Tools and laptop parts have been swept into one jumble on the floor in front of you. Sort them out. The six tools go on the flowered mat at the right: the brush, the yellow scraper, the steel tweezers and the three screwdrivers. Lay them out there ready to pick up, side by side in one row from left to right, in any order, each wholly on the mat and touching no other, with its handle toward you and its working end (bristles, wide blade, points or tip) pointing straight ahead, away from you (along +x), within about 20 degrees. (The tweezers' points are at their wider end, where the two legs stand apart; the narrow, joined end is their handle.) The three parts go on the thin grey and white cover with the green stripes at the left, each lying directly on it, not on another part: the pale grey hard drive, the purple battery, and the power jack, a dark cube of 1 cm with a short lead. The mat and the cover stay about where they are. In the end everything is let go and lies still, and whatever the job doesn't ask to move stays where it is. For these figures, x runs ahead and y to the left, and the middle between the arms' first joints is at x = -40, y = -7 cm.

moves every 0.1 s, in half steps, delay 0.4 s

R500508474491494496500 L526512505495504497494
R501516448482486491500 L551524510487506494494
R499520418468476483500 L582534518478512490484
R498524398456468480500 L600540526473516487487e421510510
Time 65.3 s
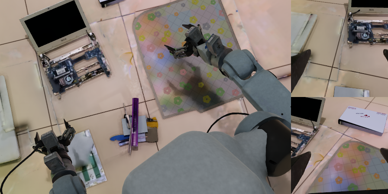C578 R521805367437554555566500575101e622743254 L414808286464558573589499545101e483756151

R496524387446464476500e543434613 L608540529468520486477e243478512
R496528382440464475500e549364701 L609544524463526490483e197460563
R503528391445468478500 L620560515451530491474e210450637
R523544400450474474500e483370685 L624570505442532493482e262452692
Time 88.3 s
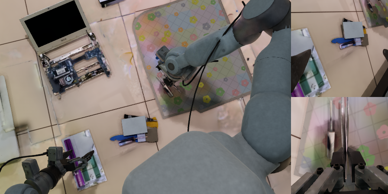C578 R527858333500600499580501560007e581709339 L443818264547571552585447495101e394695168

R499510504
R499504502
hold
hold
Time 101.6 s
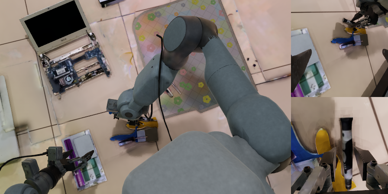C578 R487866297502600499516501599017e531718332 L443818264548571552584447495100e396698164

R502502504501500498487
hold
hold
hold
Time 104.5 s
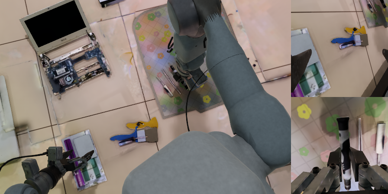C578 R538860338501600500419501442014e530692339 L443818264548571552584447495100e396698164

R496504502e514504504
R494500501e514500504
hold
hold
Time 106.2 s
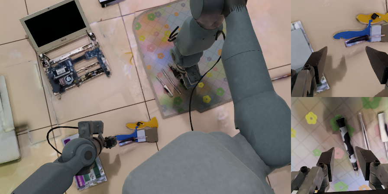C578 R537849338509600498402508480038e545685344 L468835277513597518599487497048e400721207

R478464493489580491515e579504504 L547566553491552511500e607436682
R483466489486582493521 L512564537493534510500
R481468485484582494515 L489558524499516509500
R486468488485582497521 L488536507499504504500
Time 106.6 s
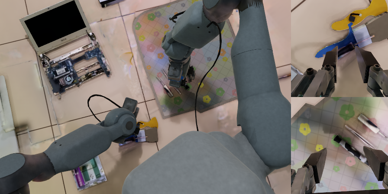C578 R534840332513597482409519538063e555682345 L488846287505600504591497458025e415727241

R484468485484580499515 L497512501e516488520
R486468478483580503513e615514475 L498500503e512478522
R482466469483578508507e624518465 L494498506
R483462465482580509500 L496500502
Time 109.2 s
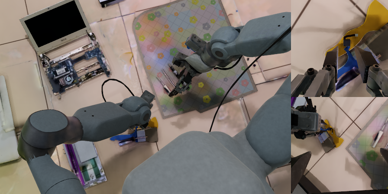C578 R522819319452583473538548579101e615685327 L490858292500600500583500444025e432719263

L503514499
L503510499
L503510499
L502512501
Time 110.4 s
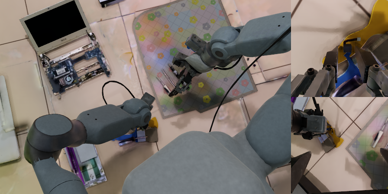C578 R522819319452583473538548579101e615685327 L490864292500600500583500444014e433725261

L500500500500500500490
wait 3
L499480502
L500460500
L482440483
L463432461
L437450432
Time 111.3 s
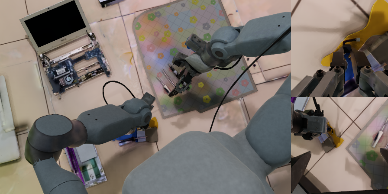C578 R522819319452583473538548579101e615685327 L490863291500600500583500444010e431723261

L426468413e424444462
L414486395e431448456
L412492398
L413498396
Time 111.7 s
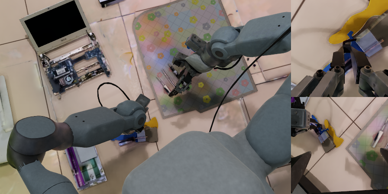C578 R522819319452583473538548579101e615685327 L483852285500600501583500444010e421716257

L413500396
L414504398e455460449
L412508398e461464450
L428530421
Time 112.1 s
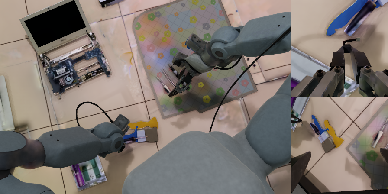C578 R522819319452583473538548579101e615685327 L464850266500600501583501444010e407707246

L449552442
L476554472
L487548487
L498534499
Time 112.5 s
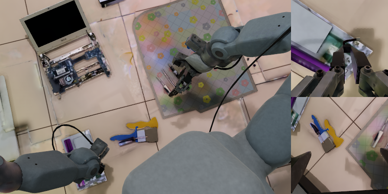C578 R522819319452583473538548579101e615685327 L447853247500600501583500444010e400703237

L500524500
L502512501
L502504501
hold
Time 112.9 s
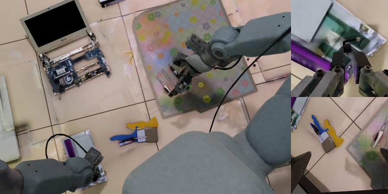C578 R522819319452583473538548579101e615685327 L444863243500600500583500444010e400707235

hold
hold
R483514482505494496493 L502500501500500500514
R465528462507486493493 L502500501500500500508
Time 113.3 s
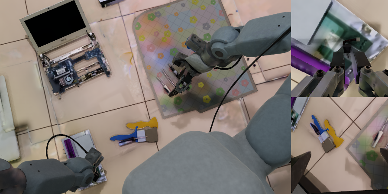C578 R522819319453584473538547580100e611687329 L444864243500600500583500444011e401708235

R438538430508472491479 L490476493500500500505
R428548424513466487483 L477452485
R423550413517460485469 L461422472
R424554411520456484478 L458404465
R423554410523454487466e350568528 L459400463
R425554414525452488476e340570509 L461402465e469404431
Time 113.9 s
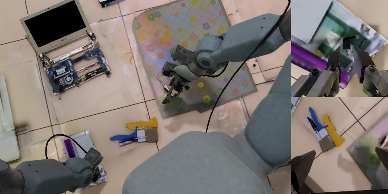C578 R512827309463589473528538588081e598691335 L442859243500600501583500444018e398703233

R424556419524454492478 L468422472e479422441
R422558426525456495489 L477440480
R430564432525462495494 L489468488
R432564436523466498500e348550443 L497490493
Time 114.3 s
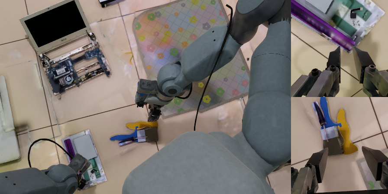C578 R498838291482596480499520598042e568703341 L432840236500600500583500444018e392687224

R456564461514478500500e391532451 L501500496
R479562491510490499500 L501500496e503494517
R497542512506498499500 L501500496e503494517
R497514505
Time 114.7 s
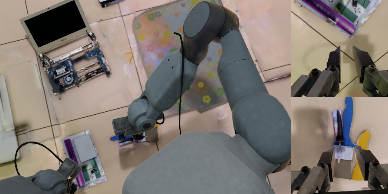C578 R483849275488599492470504595031e540715336 L429833234500600501583500444018e390677217

R497504508
R498504506
R498504506
R497504508
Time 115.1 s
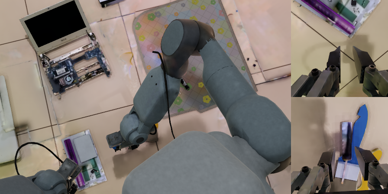C578 R481857273489599495465501594031e529719331 L430833233500600500583500444018e391677219

R498502506
hold
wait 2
R500506500
R500512500
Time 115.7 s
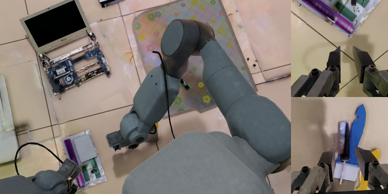C578 R480857274488599495466500594031e529720330 L430833233500600500583500444018e391677219

R499512497
R501512496
R501512496e486502493
R502510497e484498494
R500510500
R499512502
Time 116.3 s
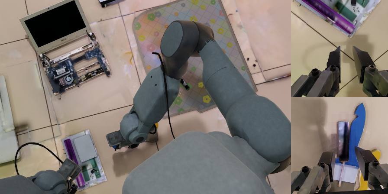C578 R480859275488599496466500594031e528720330 L430833233500600500583500444018e391677219

R499510497
R502510494
R501512496
R502510497
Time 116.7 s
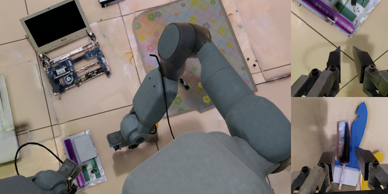C578 R480861275488599496466500594031e527721329 L430833233500600500583500444018e391677219

R501510498
R499512497
R501508496500500500469
R501502496500500500469
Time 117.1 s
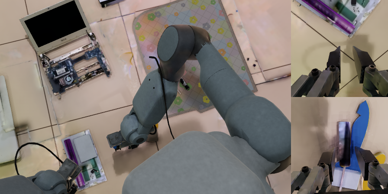C578 R480863274488599496466500594031e526722328 L430833233500600500583500444018e391677219

R501500496500500500481
R501500496500500500483
R501500496500500500483
R501500496500500500483
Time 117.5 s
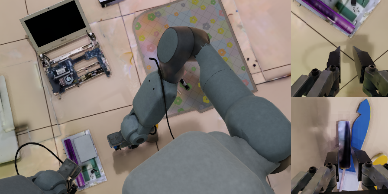C578 R480865274488599496466500594017e526723327 L430833233500600500583500444018e391677219

R500500500
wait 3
R500482500
R500464500
R514442514500492500490
R532432528499482502490
R561448557499464502490
R581468573497450501490
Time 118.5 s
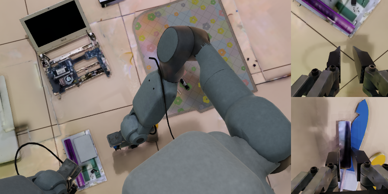C578 R480862275488599497466499594017e527719330 L430833233500600500583500444018e391677219

R593482588498442499490
R591488591500438500490
R591494591498436499490e527440520
R589496590498434499490e532454517
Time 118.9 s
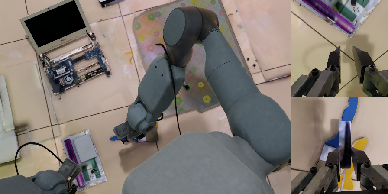C578 R490852286487599492444499583017e531706337 L430833233500600500583500444018e391677219

R582500600500436500490
R577498597500436500490
R579498598501436498490
R579498598500434500490e517484507
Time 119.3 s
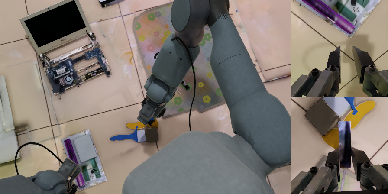C578 R508851303492598485411500545017e533692341 L430833233500600500583500444018e391677219

R580500601500434500490e528492509
R583500603501438498490
R578506600500444500490
R578514600500448500490
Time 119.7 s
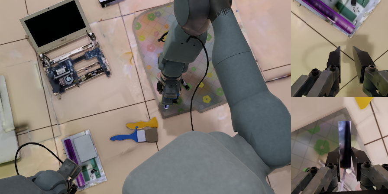C578 R524850321501598480400500495017e534686342 L430833233500600500583500444018e391677219

R558536572501462498490e525544502
R536554543501474498490e524560499
R507552514500488500490
R497542508
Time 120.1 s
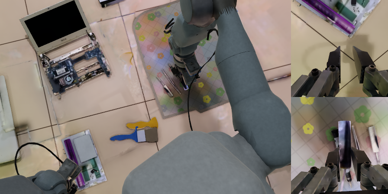C578 R540852340509598482412499452017e537689342 L430833233500600500583500444018e391677219

R492528502
R494520501
R493510500e510512499
R493504500e509504501
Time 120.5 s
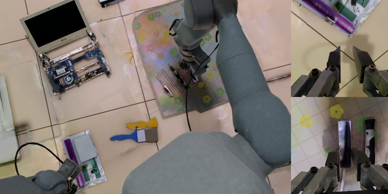C578 R546861346513598484419501442017e540697342 L430833233500600500583500444018e391677219

hold
hold
hold
R498500499499502502514
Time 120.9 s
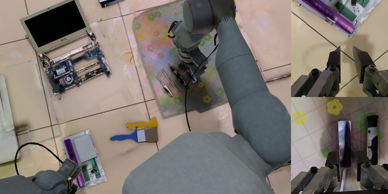C578 R545864346513598484419501442017e540700341 L430833233500600500583500444018e391677219

R498500499499502502511
R500500500500500500509
hold
hold
hold
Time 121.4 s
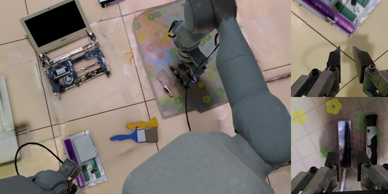C578 R545864346512598483418500442026e540700341 L430833233500600500583500444018e391677219

hold
R494472494
R491444489
R458446455502524501500
R434462418503548502500
R417478394501560506500e531480508
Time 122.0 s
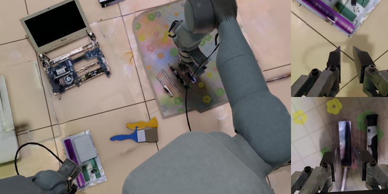C578 R544862346513598484419501442027e540698342 L430833233500600500583500444018e391677219

R420486399502568504500e541498508
R425492407503570502500
R426496405503568502500
R433498410503568499500
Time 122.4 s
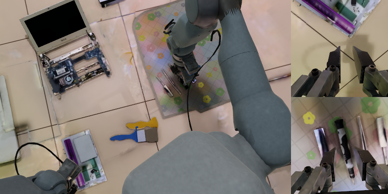C578 R532854335506599485405501469027e542691343 L430833233500600500583500444018e391677219

R436498412503568499500
R434498415503568499500e532558495
R435498414501568498500e529568488
R430496413501570498500
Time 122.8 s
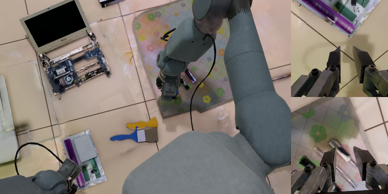C578 R517853319498599489403500522027e548695344 L430833233500600500583500444018e391677219

R428496414502568497500
R425498410502568497500
R419498408502566497500e391526469
R418502417504566493500e399540457
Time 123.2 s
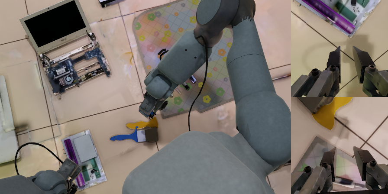C578 R503853305496600496427500569027e549706341 L430833233500600500583500444018e391677219

R416510420506568492500e426568446
R437528439503546495500
R466544468498522499500
R493532500501510498500e478512483
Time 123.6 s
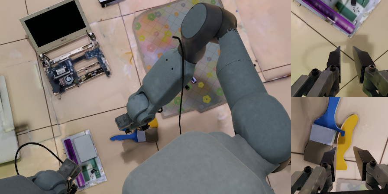C578 R489853287498600499469501595027e540717335 L430833233500600500583500444018e391677219

R498510503e482494495
R498500506
R501502506
R502502504
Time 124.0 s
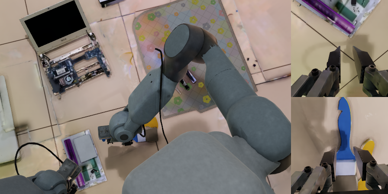C578 R480859278500600499491501600027e531726328 L430833233500600500583500444018e391677219

hold
hold
hold
hold
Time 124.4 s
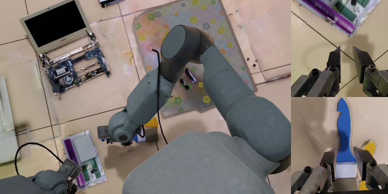C578 R479859278500600500491500600027e530725328 L430833233500600500583500444018e391677219

hold
R500506500
R500512500
R500510500e476490496
R501512496e472486496
R498512503
